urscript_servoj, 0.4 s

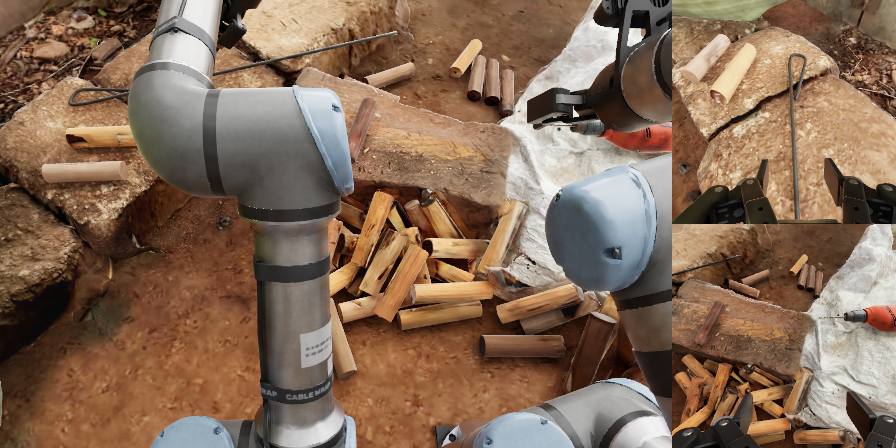R joints -73 -54 -111 -78 82 16, 377 -271 422, 47 0 -88, -1 -100 -1, 87. L joints -88 -135 -48 -100 130 -109, 742 269 235, -19 64 -75, 96 27 0, 55. Camera -35 36 903, 48 -1 -88, -1 -100 1
servoj([-1.2698, -0.9504, -1.9426, -1.3541, 1.4345, 0.2812]) # right
rq_move(1) # right
servoj([-1.5443, -2.3523, -0.8326, -1.7489, 2.2702, -1.9103]) # left
rq_move(94) # left

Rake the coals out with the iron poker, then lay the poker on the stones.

servoj([-1.5349, -2.3519, -0.8993, -1.6743, 2.2711, -1.8996]) # left
rq_move(169) # left
